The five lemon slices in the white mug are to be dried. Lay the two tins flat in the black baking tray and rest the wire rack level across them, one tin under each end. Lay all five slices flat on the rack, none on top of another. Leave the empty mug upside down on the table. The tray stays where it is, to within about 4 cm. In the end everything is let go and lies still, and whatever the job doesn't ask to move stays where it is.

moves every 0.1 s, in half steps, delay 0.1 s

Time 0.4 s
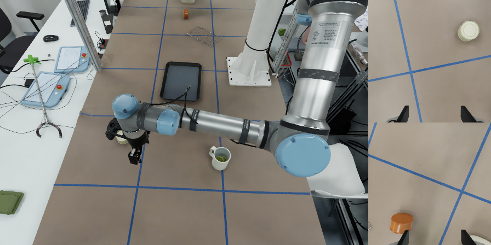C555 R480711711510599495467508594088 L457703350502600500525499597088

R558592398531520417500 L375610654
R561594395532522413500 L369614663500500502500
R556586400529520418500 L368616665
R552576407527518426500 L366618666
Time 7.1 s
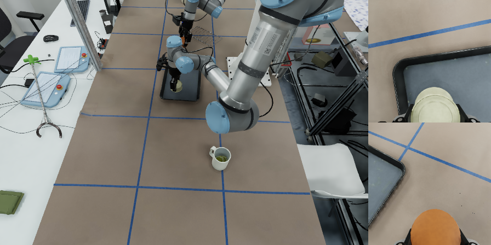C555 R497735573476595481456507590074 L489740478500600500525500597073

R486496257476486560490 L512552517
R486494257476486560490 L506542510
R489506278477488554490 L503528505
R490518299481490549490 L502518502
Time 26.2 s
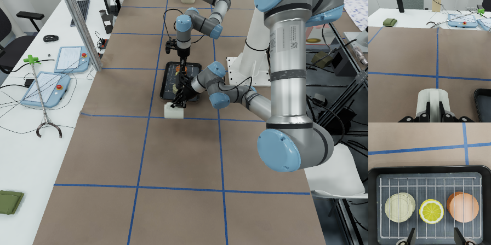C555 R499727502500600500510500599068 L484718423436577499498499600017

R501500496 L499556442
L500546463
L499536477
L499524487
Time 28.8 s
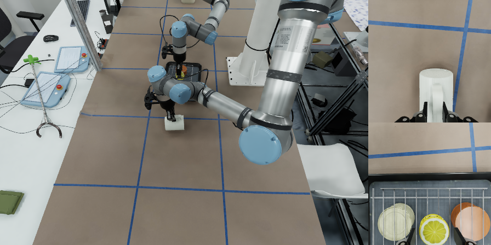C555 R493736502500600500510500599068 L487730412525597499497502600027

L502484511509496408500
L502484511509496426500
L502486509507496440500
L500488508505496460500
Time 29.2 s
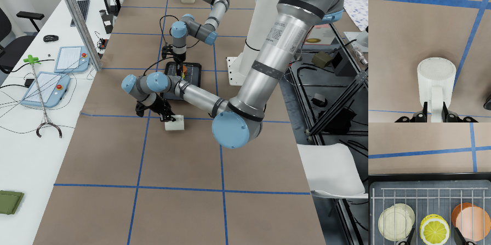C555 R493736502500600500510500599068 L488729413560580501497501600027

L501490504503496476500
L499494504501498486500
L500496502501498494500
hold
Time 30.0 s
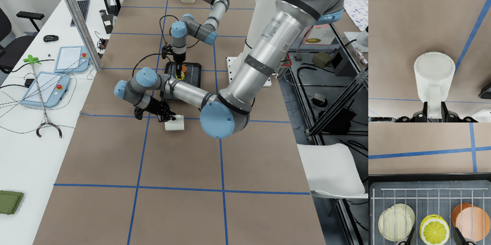C555 R493736502500600500510500599068 L488728414571571504495500600027

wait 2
R500500500500502498465 L500500498500500500473
R500500500500502498465 L500500500500500500473
R500498500500502500465 L500500498500500500473
hold
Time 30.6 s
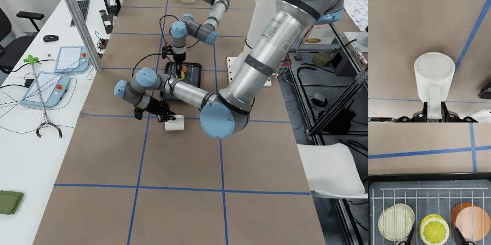C555 R493736502501600500511500599063 L488728414571571504495500600022

R500488502500500500476 L500490500499500504483
R501476504500500500483 L502478500499500506483
R516472528500498500483 L504472501498500520483
R531472554500498500483 L508468500497500532490
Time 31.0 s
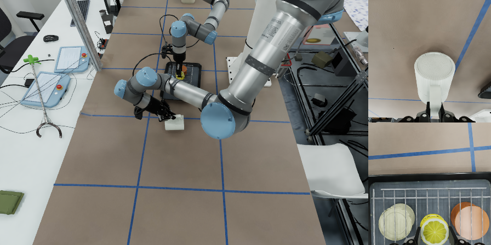C555 R493734502501600500511500599050 L488727414570572504495500600017

R551482590 L514466501498500555490
R566490616 L518464502496500573490
R563514609500498502490 L521466505496500589490
R557534593 L523470509496500600490
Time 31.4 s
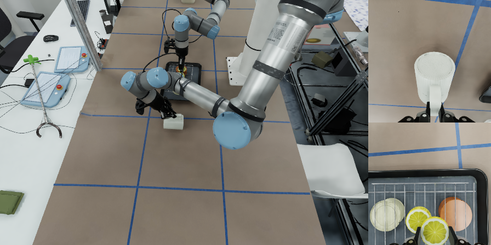C555 R498731511501600500511500599050 L489723413554584502495501600017

R539546564 L522482513498500606490
R526552539 L519494515499500611490
R516546520 L515508516499500613490
R510540510 L511516517501498613490
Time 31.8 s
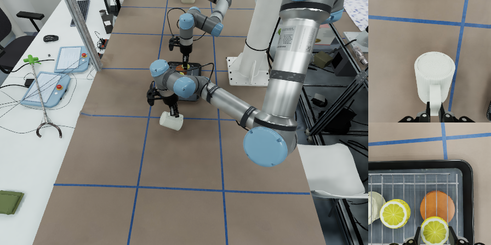C555 R503736519500600500510500599051 L492722412514599498496502600017

R507530506 L505532515501498611490
R505522505 L498544516501498611490
R503514503 L497550514501500603490
R503510503 L495552511501500595490
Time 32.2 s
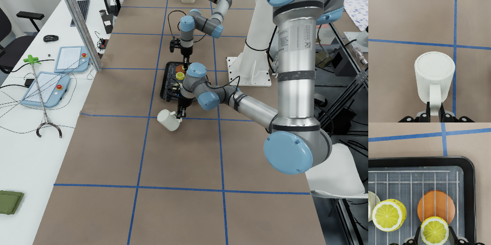C555 R503739520500600500510500599051 L492727413468595496495502600017

R503506503 L498548508501500578490
R502504502 L499546504500500564490
L500542502500500547490
L500542502500502535490
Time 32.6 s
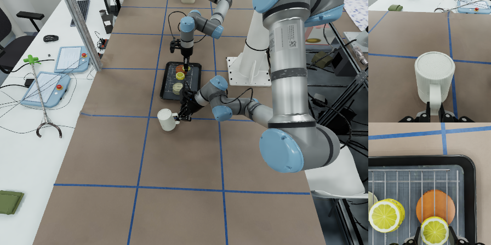C555 R504740520500600500510500599051 L491733415438578496495501600017

L500538500501502525490
L502534502500502516490
L502524502500500510490
L502516502
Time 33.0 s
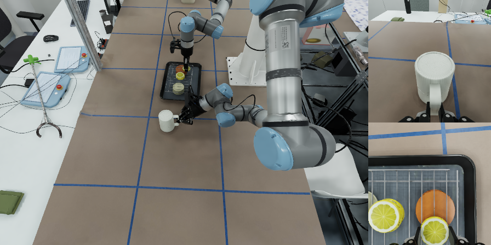C555 R504740520500600500510500600051 L491737414429570497495500600017

L502510502
L502506502
L502506502
L502504502
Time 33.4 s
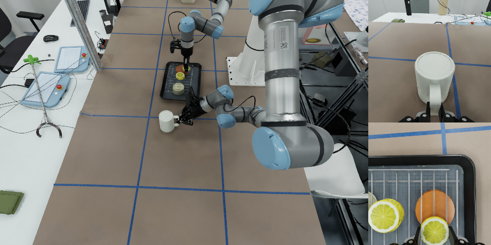C555 R504740521500600500510500600051 L491738415427569497495500600017

hold
hold
hold
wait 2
R500498498500500500518 L498498500500500500540
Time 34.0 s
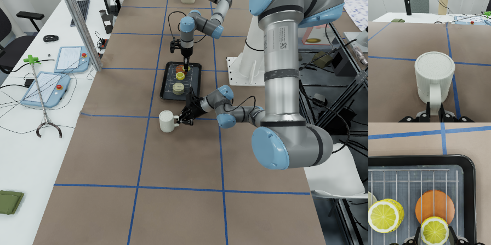C555 R504740521500600500510500599051 L491739415427569496495500600017

R500498498500500500518 L498498500500500500540
R500480498500500500518 L508490500500500500540
R498462498500500500518 L516482500500500500540
R487454475500500500517 L537460498500500498540
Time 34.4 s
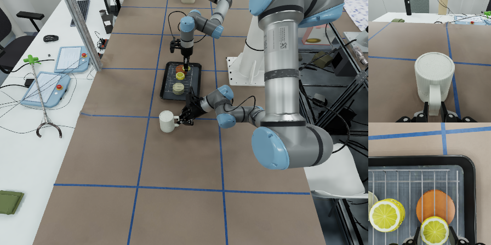C555 R504739520500600500510500599060 L491739415427569496495500600032

R474452451 L556444496501500496540
R458464423 L567410476501500480535
R446478402 L572382455502500464530
R446492402500502498500 L566368437501500449525
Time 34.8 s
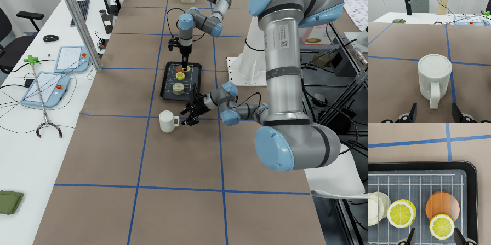C555 R502734516500600500510500599068 L496734415428570497495500600063

R450500406 L559360423504500439512
R463512430 L547376429503500443500
R472522451 L540394439503500449500
R484526470 L528426459504500466500
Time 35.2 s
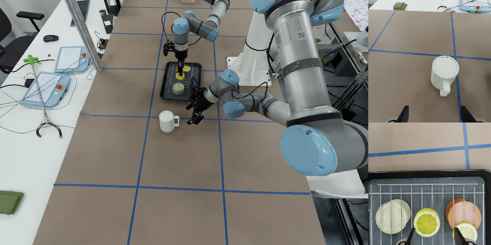C555 R495733504500600500511500599068 L503717406447585497495500600087

R491528484 L518452475503500478500
R495522493 L511474486501500488500
R498516498 L506488493
R500510498 L503494495
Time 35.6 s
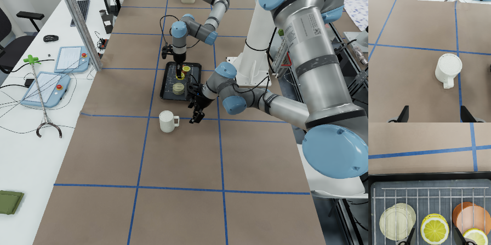C555 R494735501501600500511500599068 L506710402457590498495500600087

R502508498 L503498497
R502506498
R502504500
hold
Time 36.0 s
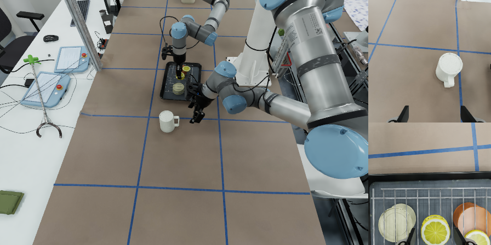C555 R493737501501600500511500599068 L506709402458591498495500600087

hold
hold
hold
R500498500500500500465
R500498500500500500465
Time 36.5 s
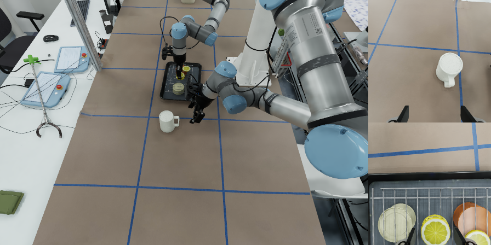C555 R494737501501600500511500599068 L506709401458591498495500600087

R500498500500500500465
hold
R500488498500500500476
R500478498500500500484
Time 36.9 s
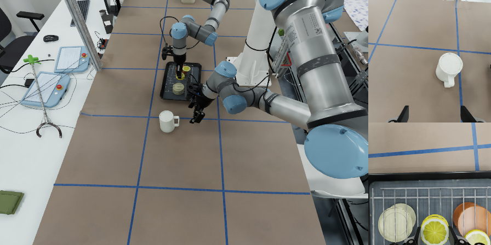C555 R494737501501600500511500599050 L506709402458591498495500600087

R509472471500500500484
R515470444500500500484
R525476407
R535486381502498502490
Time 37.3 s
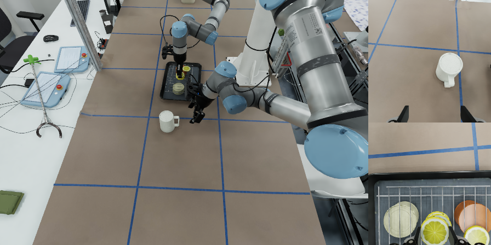C555 R494734498501600500511500599050 L507709402458591498495500600087

R534506385
R530524396
R521536427
R515542454
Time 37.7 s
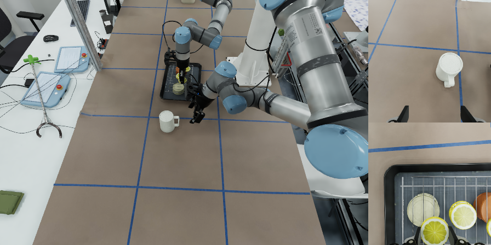C555 R498734485500600500510500599050 L507710402458591498495500600087

R508540473
R505534487
R502524492
R501516496
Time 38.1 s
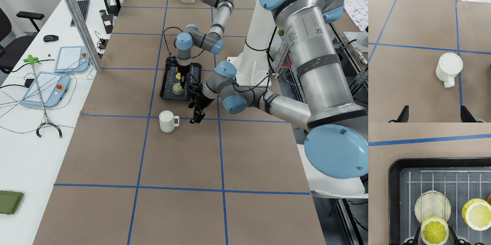C555 R499739481500600500510500600050 L506709402458591498495500600087

R501510496
R500506498
hold
hold
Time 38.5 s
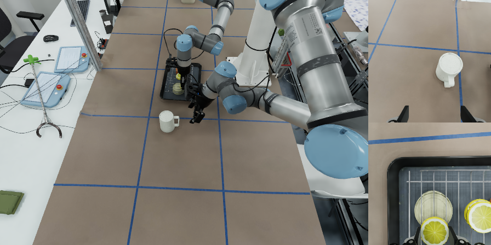C555 R500740481500600500510500600050 L506709402458591498495500600087

hold
hold
hold
R500498500500500500518
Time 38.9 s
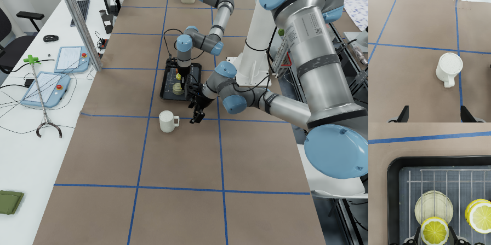C555 R500740481500600500510500600050 L506709402458591498495500600087

R500498500500500500518
R499480504500500500518
R499464506500500500518
R492458533498500500517
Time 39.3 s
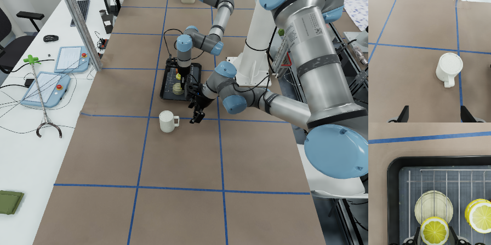C555 R500740481500600500510500600060 L506709402458591498495500600087

R483460564
R474474595
R470484614500502498500
R470494612
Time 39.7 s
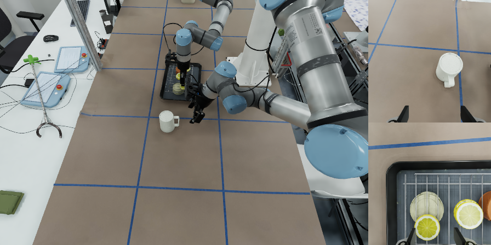C555 R498735486500600500510500600068 L506709401458591498495500600087

R475502603
R480512580
R485522558
R489524539
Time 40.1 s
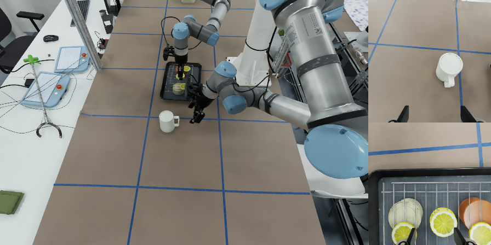C555 R496735498500600500510500599068 L506709401458591498495500600087

R493526523
R495520513
R496514509
R498510510
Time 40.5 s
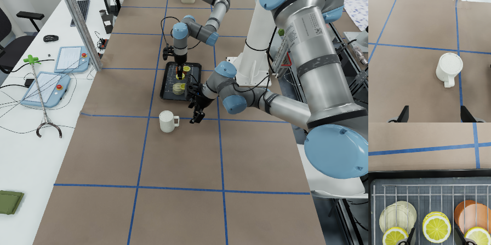C555 R495737500500600500510500599068 L506709402458591498495500600087

R498508508
R498506508
R499504506
R499504506
R499504504
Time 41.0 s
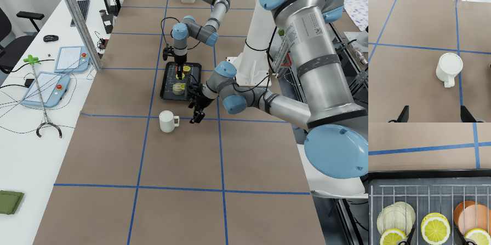C555 R495738501500600500511500599068 L506709402458591498495500600087

R497502503
hold
hold
hold
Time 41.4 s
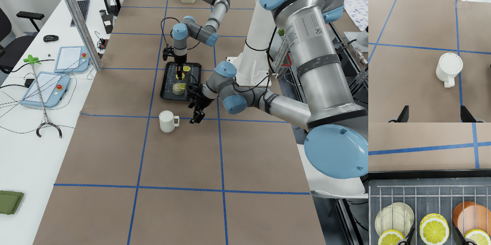C555 R495738502501600500511500599068 L506709402458591498495500600087

hold
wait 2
R500498498500500500465
R500498498500500500465
R500498498500500500465
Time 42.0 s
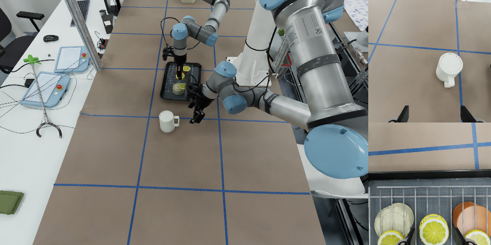C555 R494738502501600500511500599068 L506709402458591498495500600087

hold
R500488500500500500476
R500476502500500500483
R492472527500500500483
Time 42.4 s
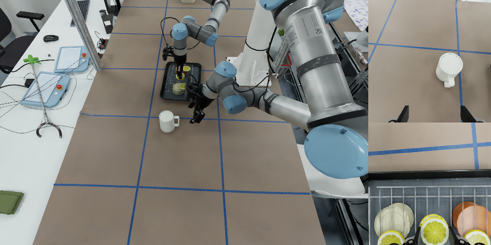C555 R494738502501600500511500599051 L506709402458591498495500600087

R483468549500500500483
R472478586
R464486615500498502490
R466502615
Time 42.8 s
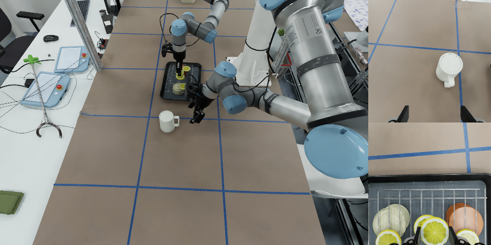C555 R493735507501600500511500599051 L506709402458591498495500600087

R468514605
R476526579
R484534552
R491534531
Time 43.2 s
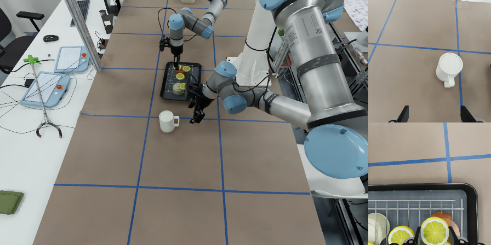C555 R489736519500600500510500599051 L506709402458591498495500600087

R496532518
R497526512
R498518508
R501512504
